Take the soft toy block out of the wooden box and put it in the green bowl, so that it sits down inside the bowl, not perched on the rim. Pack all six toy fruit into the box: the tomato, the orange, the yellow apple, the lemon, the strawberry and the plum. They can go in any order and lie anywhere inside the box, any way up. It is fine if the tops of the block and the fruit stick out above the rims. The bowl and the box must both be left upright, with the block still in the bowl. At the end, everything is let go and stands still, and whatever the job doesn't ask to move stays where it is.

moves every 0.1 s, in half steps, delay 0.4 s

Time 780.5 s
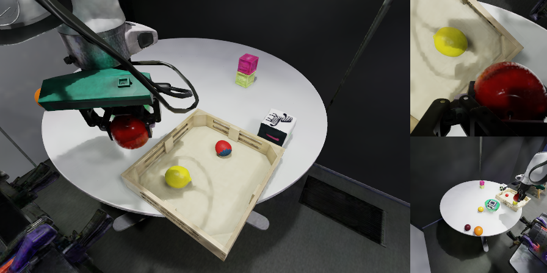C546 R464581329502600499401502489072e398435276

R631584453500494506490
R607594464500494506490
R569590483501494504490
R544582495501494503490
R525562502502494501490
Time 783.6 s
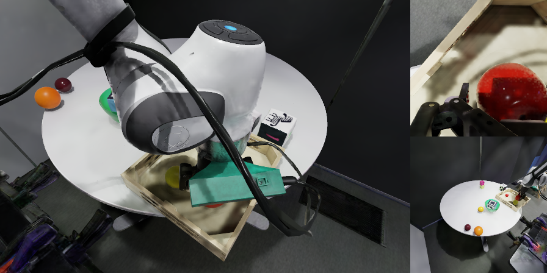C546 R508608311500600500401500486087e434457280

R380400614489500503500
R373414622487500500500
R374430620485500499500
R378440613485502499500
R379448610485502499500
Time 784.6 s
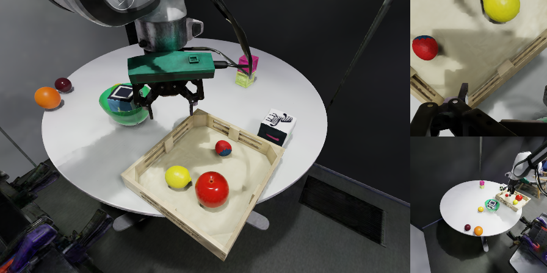C546 R480583350500600496402499482088e414445288

R397480626485500495500
R398490629485502495500
R400500631485502495500
R401508634483502494500
R404520630483502494500
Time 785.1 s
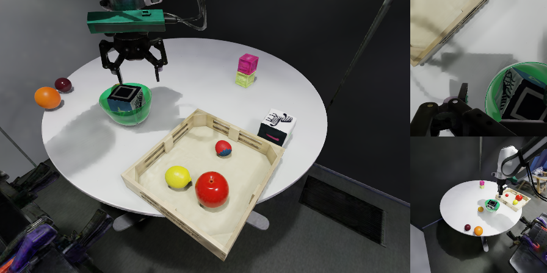C546 R458576375501600490402499480088e407445296

R409528630483502494500
R427546606485502493500
R445560585487502494500
R474568548489504494500
R496568520492504493500
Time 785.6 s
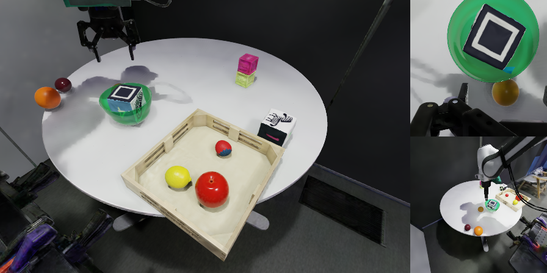C546 R436575400502599484403498478088e404453309

R508554501492504493500
R513540494494504492500
R510526495496502492500
R509518499499502491500
R507510498499502491500
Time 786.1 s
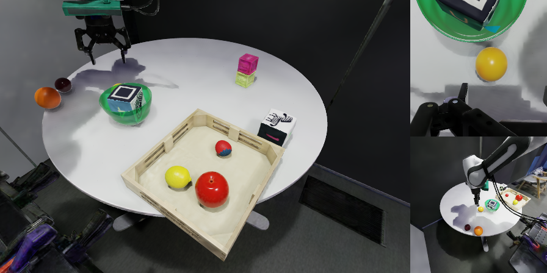C546 R426586412501598480403497477088e404464321

R506506500499502491500
R507504498498502493500
R507502498498502493500
R507502498498502493500
R505502497498502493500
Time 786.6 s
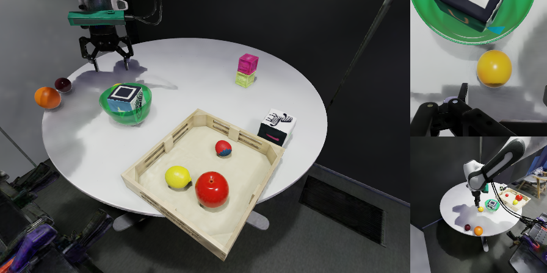C546 R426591412501598479403496477088e405467323

R504502499498502493500
R500502500497502495500
hold
hold
hold
hold
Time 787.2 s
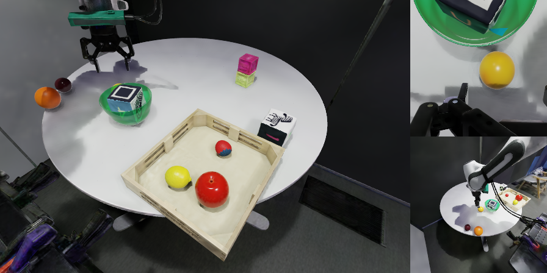C546 R427591412503598479402498478088e404467323

hold
hold
hold
hold
R503520497
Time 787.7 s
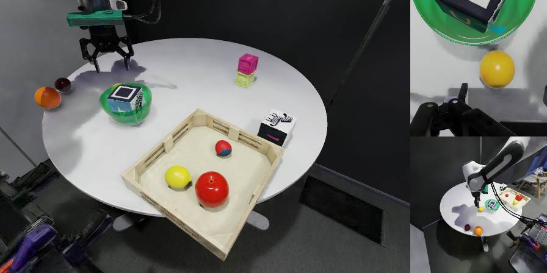C546 R427592412504598479402500478088e404468323

R505540497
R509574490
R511600487
R510602489
R508592490
R504564495
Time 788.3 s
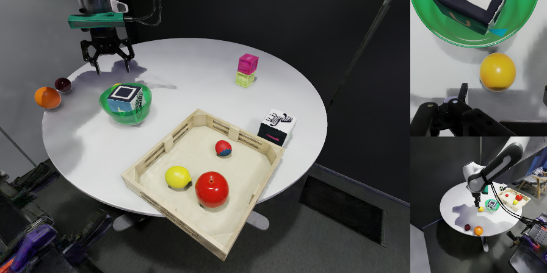C546 R427594411504597477402499479088e404469324

R502542501506500500500
R501518504507500498460
R500506506507500498460
R501500504504500499460
R499498504504500499460
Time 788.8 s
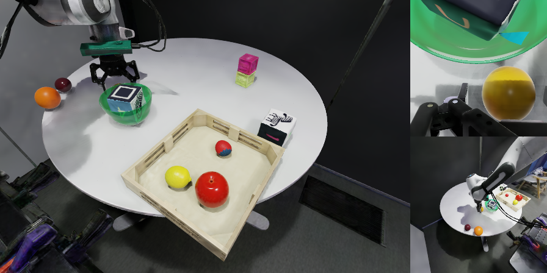C546 R429611407504597476402498478088e406477328

R499498504504500499460
R499498502504500499460
R493476496504500499460
R485454487503500499460
R489410490502500501460
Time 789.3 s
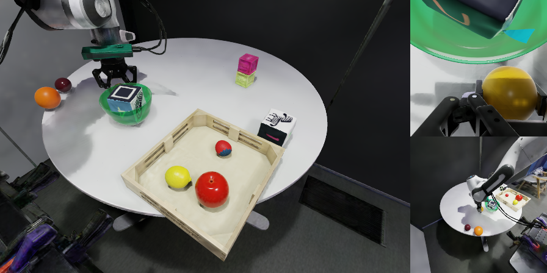C546 R429612408504597477402499478056e407477328

R492370499
R516346489502500501490
R539338473503502505490
R572356442504500508490
R598378414507500511490
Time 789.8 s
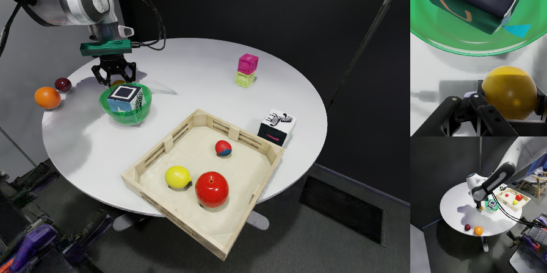C546 R429607410505598479402501478054e406474326

R615412388508498513490
R621436376508498513490
R619462369511496512490
R617480368513496513490
R614498367515496511490
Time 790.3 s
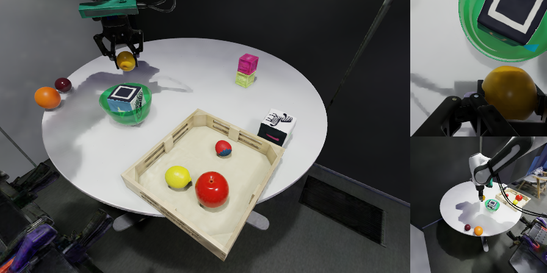C546 R444582407508598483402504479054e407462317

R611510368515496511490
R608528371516496509490
R606540377516496509490
R598564387515496507490
R595584399515496507490
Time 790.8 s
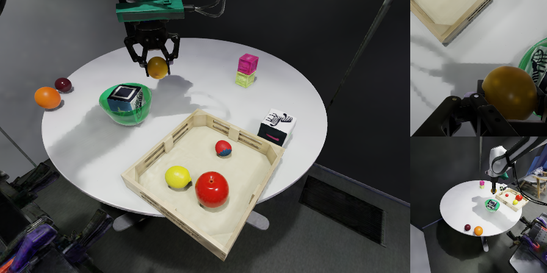C546 R472578385504599489402502480054e415454303

R571604425513496506490
R553616448512496508490
R527606477508496507490
R511590497508496507490
R506564513507496504490
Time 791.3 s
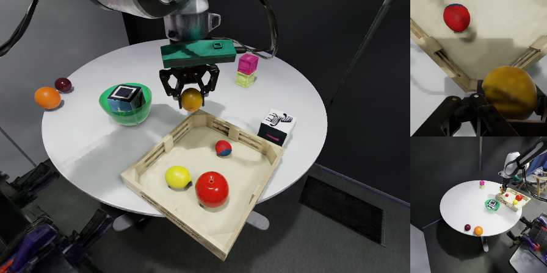C546 R495588361503600495402502480054e424455296

R505546516505496504490
R508530513506498502490
R508522513
R507512511
R506506508
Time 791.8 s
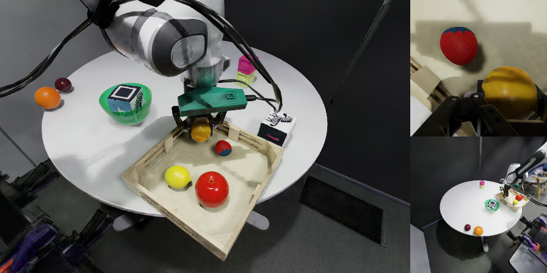C546 R500605354501600497402500479054e432464296

R506502508
R506500506
R506500506
R504502506
R503502505
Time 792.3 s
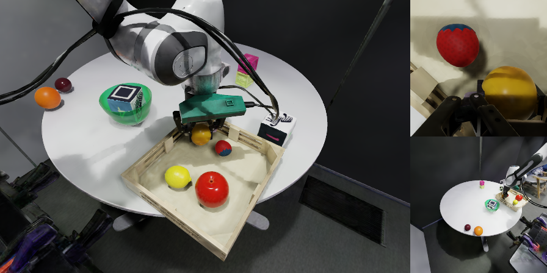C546 R500609355501600499402500479054e434467297

R501502504
R501502504
hold
hold
hold
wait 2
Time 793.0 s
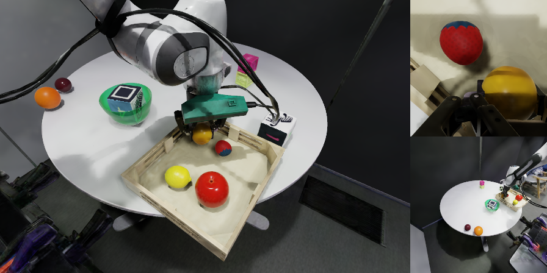C546 R501609356500600500402500479054e434467297

R498498499500500500523
R498498499500500500523
R490476492500500500523
R482456485500500500516
R465418491500500500507
R445386494
